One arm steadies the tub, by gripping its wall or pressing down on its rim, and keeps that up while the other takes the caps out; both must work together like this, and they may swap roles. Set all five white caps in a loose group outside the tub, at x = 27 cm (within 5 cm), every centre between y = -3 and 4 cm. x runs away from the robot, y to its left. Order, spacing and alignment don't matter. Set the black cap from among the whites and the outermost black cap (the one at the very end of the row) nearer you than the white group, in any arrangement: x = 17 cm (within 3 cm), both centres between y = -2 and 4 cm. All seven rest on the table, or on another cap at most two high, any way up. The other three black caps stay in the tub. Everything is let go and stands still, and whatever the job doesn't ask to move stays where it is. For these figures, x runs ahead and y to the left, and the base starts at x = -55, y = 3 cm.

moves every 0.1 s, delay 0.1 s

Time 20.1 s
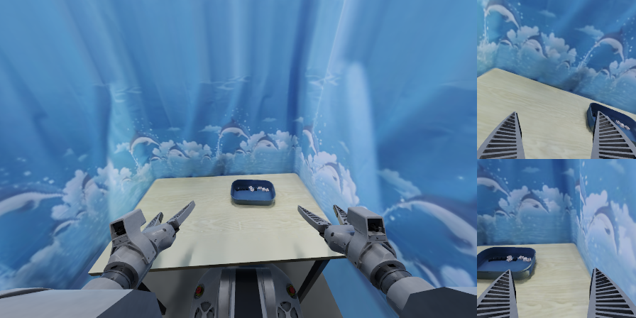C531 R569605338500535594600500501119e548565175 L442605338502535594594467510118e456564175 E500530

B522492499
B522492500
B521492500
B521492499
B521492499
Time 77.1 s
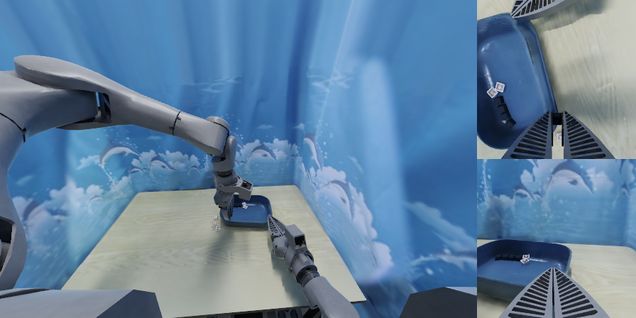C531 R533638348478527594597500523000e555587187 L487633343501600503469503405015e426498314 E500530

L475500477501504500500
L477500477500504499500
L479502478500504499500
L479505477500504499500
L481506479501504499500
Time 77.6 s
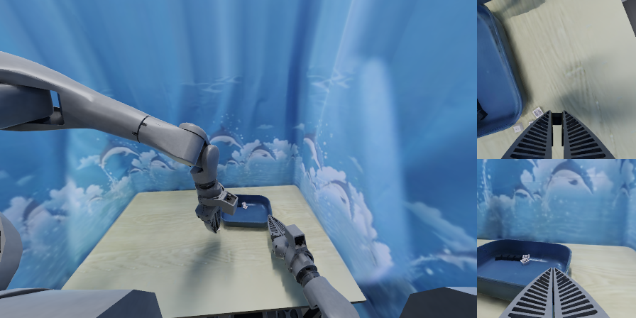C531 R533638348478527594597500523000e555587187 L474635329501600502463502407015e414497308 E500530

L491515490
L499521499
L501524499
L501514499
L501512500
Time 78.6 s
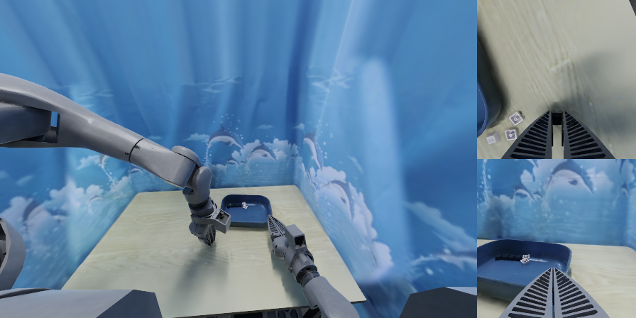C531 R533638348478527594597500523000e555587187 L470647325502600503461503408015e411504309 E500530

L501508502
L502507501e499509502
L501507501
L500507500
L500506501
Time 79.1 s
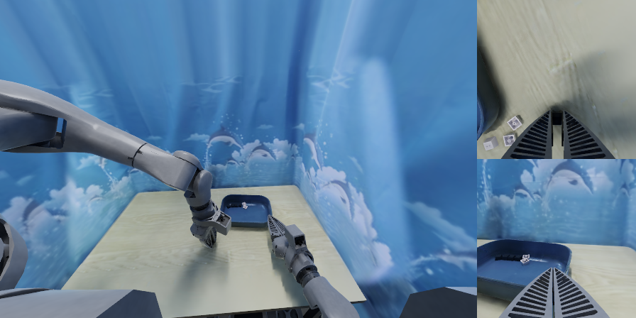C531 R533638348478527594597500523000e555587187 L471650325502600503460503408015e411507310 E500530

L500503503
L500501503
L500501503
L500501503
L500501503
hold
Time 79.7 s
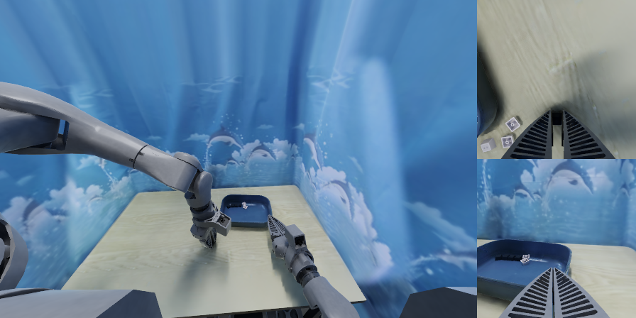C531 R533638348478527594597500523000e555587187 L471651325502600503460503408015e411508311 E500530

hold
hold
hold
L500500500499500500514
L500500500499500500506
L500494500
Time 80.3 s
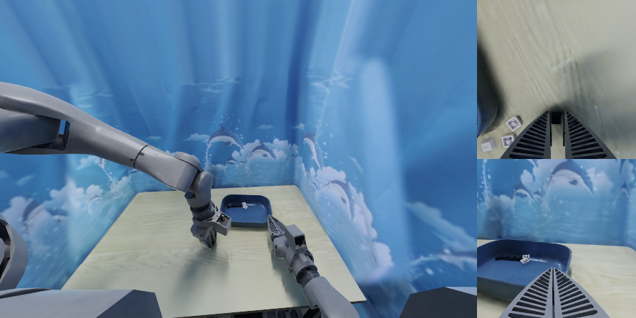C531 R533638348478527594597500523000e555587187 L471651326502600503460503408021e411507310 E500530

L500488499
L500469498
L500453498
L508457513501501500507
L517468524501503500507
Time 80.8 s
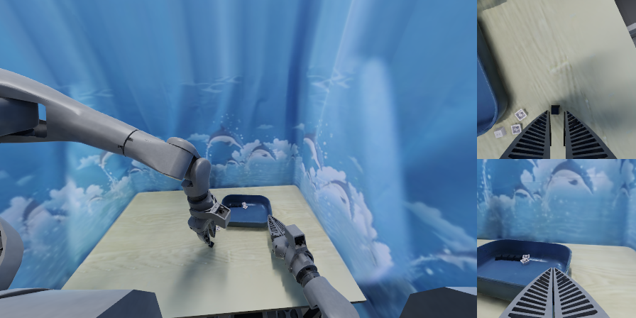C531 R533638348478527594597500523000e555587187 L471639326502600502460503409022e410500307 E500530

L522483527500504500505
L523493527499504500500
L522499525499503500500e520505514
L522500525499503500500e519508514
L522502524499504500500
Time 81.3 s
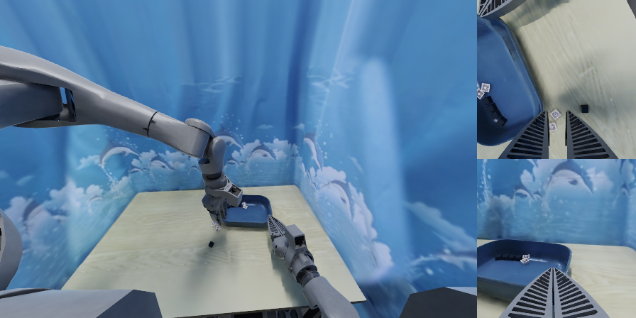C531 R533638348478527594597500523000e555587187 L481632340502600503455503411027e419496310 E500530

L523502524499504500500
L523502524499504500500
L524502526499504500500
L523502525499504500500
L523503525499504500500
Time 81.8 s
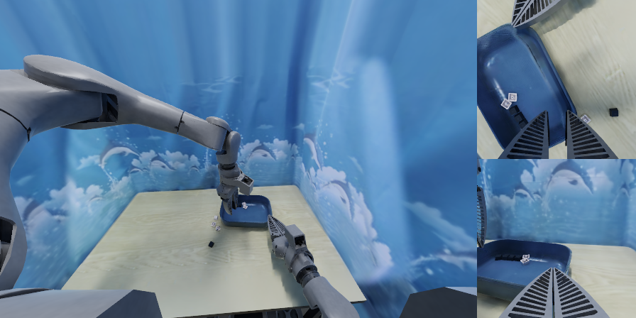C531 R533638348478527594597500523000e555587187 L492632353502600501449502414027e430499316 E500530

L524503526499504500500
L523503524500504499500
L523507523500504499500
L522510523499504500500
L521510521499503500500
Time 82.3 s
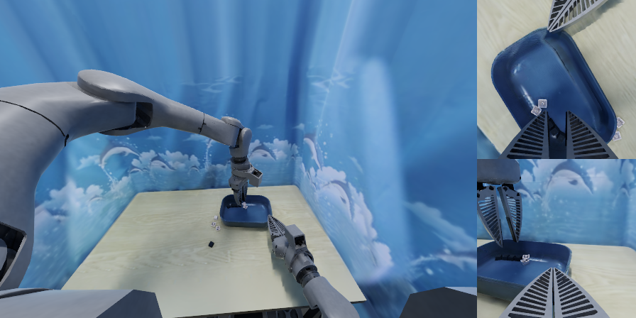C531 R533638348478527594597500523000e555587187 L503635367502600501444503417027e443504320 E500530

L514506511
L508511503
L504515501
L503515501499501500500
L502513500
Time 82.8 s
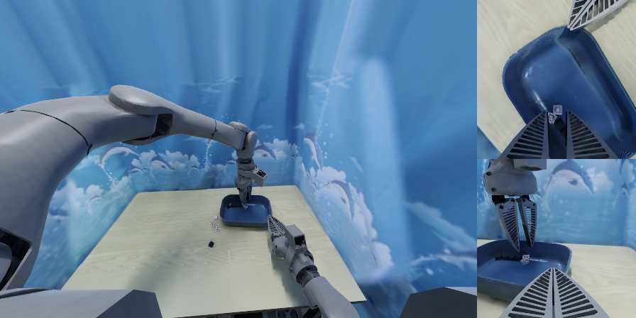C531 R533638348478527594597500523000e555587187 L508640372503600501442502418027e451510322 E500530

L502510500
L501508500e508501500
L501507500e508499499
L503504501
L502504501
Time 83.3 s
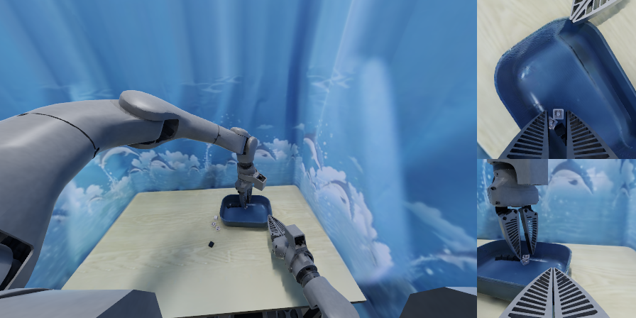C531 R533638348478527594597500523000e555587187 L508645372502600501442502419027e454513322 E500530

L501505500
L501505499
L501502499
hold
hold
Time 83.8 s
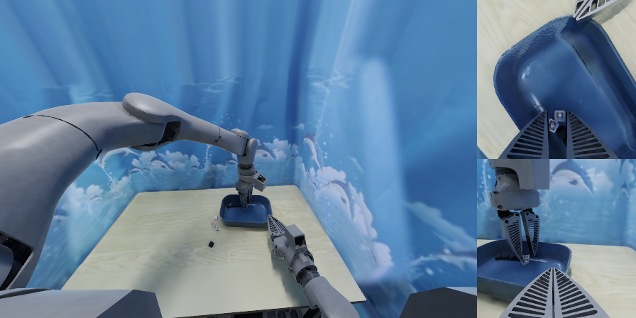C531 R533638348478527594597500523000e555587187 L509647373502600500442502419027e455514323 E500530

hold
L500502499500506501500
L500503498499512501500
L500504498499508501500
L500505499
L500504499
L499504500
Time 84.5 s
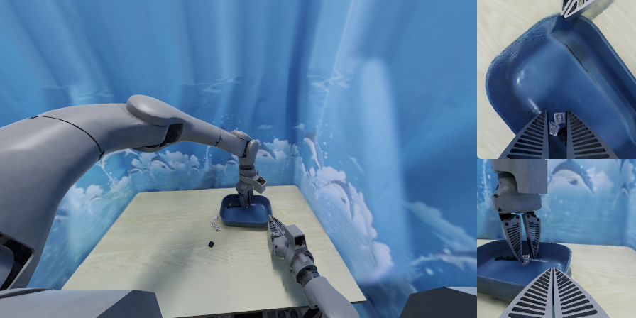C531 R533638348478527594597500523000e555587187 L509648372501600500434501425027e456515323 E500530

L499505500
L500504500
L500504500
L500505501
L500503500e505498499
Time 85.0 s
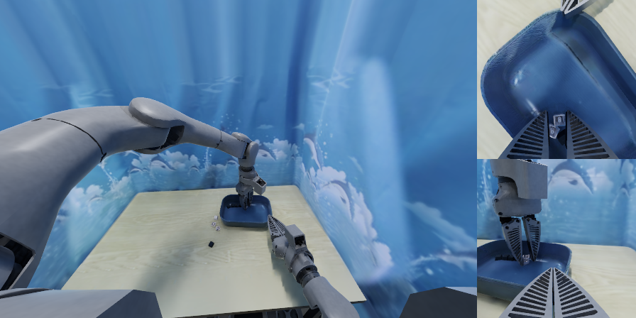C531 R533638348478527594597500523000e555587187 L509651372501600500434500425027e457516323 E500530

L500501500e504497499
hold
hold
hold
L500499500500500500495
L500500500500500500495
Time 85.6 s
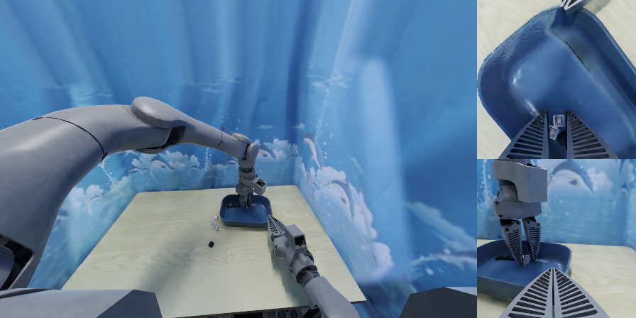C531 R533638348478527594597500523000e555587187 L509651372501600500434500425027e458516323 E500530

L500500499500500500495
L500500499500500500495
L500500500500500500495
L500500500500500500495
L500500500500500500495
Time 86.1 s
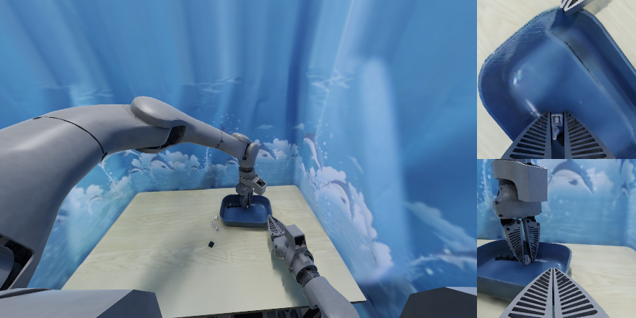C531 R533638348478527594597500523000e555587187 L509651372501600500433501425017e458516323 E500530

L500500500500500500495
L500500500500500500495
L500500500500500500495
L500492500500500500508
L500483500
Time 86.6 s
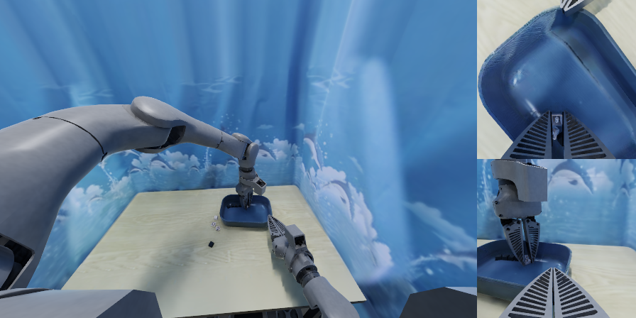C531 R533638348478527594597500523000e555587187 L509651372501600500433501425016e457515322 E500530

L500464501
L500450501
L499466503
L499488503
hold
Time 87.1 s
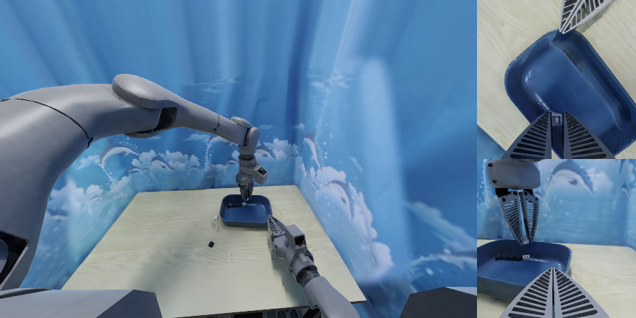C531 R533638348478527594597500523000e555587187 L509636372501600500433501426016e454506321 E500530

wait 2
L490497488499504500500
L481495476500509500500
L477493474500511500500
L487493486500507500500
L487495486501507499500
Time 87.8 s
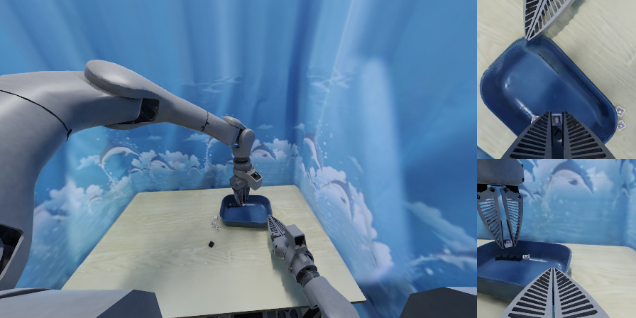C531 R533638348478527594597500523000e555587187 L503635363501600498426499433016e446501319 E500530

L481496478501510499500
L477495472500512500500
L488495485501507500500
L488497485501507500500
L481500479501510500500
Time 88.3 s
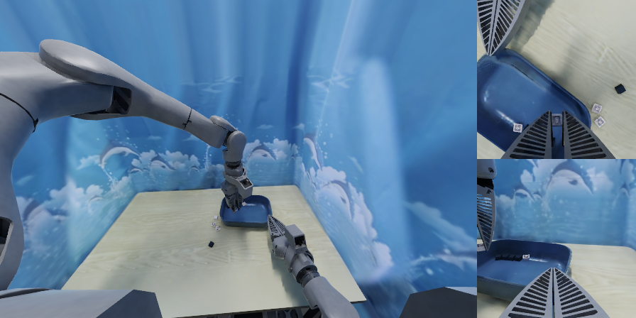C531 R533638348478527594597500523000e555587187 L494633353501600499417500444016e437495316 E500530

L479500473500511500500
L488498484500507499500
L488501484500507499500
L483506478500510500500
L482506475500510500500
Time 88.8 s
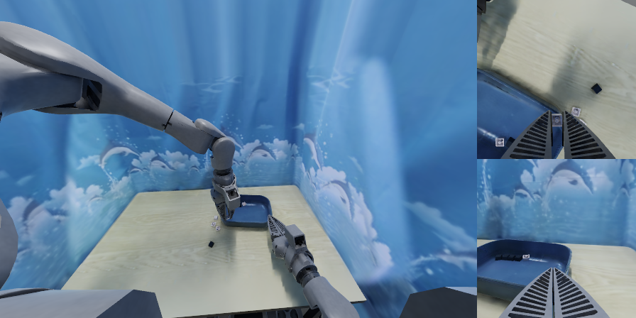C531 R533638348478527594597500523000e555587187 L485634342500600499409500458016e429492313 E500530

L490502486500506499500
L497509495
L500517499
L499519498500501500500
L499516499
